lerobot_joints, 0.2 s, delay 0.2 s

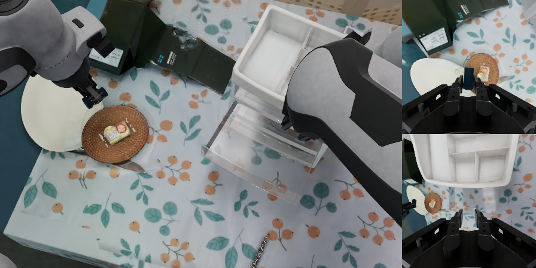R joints 16 -10 2 -141 28 137 -37, 456 -48 251, 6 35 -94, -14 -93 -35, 26. L joints 107 73 -91 -142 83 113 -54, 467 354 137, 18 -4 -98, -45 -89 -5, 22. Camera 111 6 862, 42 14 -90, 31 -95 0
{"right_j1.pos": 16.3, "right_j2.pos": -9.8, "right_j3.pos": 2.3, "right_j4.pos": -140.7, "right_j5.pos": 27.7, "right_j6.pos": 137.5, "right_j7.pos": -37.2, "right_grip.pos": 31, "left_j1.pos": 106.8, "left_j2.pos": 72.8, "left_j3.pos": -90.9, "left_j4.pos": -142.1, "left_j5.pos": 82.9, "left_j6.pos": 112.7, "left_j7.pos": -54.0, "left_grip.pos": 25}

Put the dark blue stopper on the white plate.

{"right_j1.pos": 15.8, "right_j2.pos": -19.6, "right_j3.pos": 8.6, "right_j4.pos": -152.5, "right_j5.pos": 18.6, "right_j6.pos": 141.6, "right_j7.pos": -25.9, "right_grip.pos": 31, "left_j1.pos": 108.4, "left_j2.pos": 74.0, "left_j3.pos": -88.5, "left_j4.pos": -136.4, "left_j5.pos": 79.8, "left_j6.pos": 113.1, "left_j7.pos": -41.4, "left_grip.pos": 0}
